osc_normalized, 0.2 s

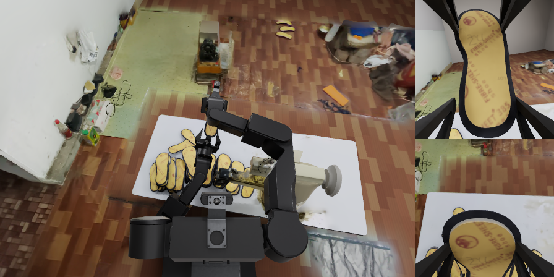R 595 -6 376, 54 -1 -84, -10 -99 -6, 66. L 509 11 294, 98 -19 1, -19 -98 -9, 70. Camera -120 41 1312, 50 -2 -86, 0 -100 2

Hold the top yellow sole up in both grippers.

[0.000, 0.000, 0.000, 0.000, 0.000, 0.000, -0.19, 0.001, 0.007, 0.009, 0.024, 0.212, 0.033, -0.44]
